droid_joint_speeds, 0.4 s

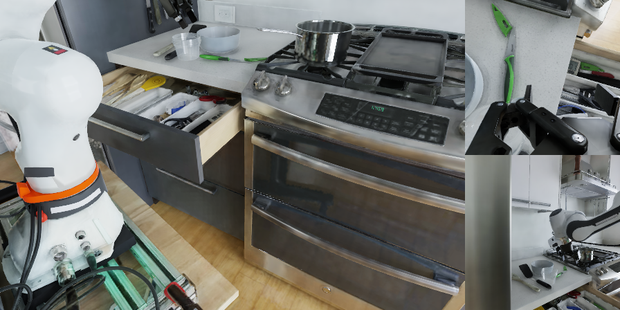R joints 24 18 21 -96 -37 102 -66, 538 318 146, 27 -43 -86, -84 -54 1, 83. Camera -61 -520 369, 55 59 -59, 73 -69 -2

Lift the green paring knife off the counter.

[-0.06, 0.39, -0.08, 0.23, -0.15, 0.24, -0.12, 0.22]
